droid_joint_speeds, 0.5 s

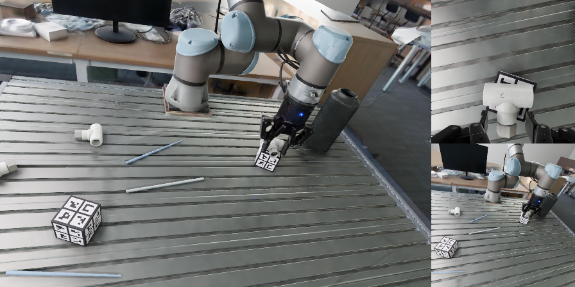R joints 100 -97 138 -130 -90 24, 313 191 82, 0 0 -100, 23 97 0, 50. Camera 774 -192 519, -70 32 -64, 22 95 23

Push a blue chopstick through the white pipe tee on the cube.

[-0.11, -0.19, -0.05, 0.25, 0.00, -0.03, 0.43]
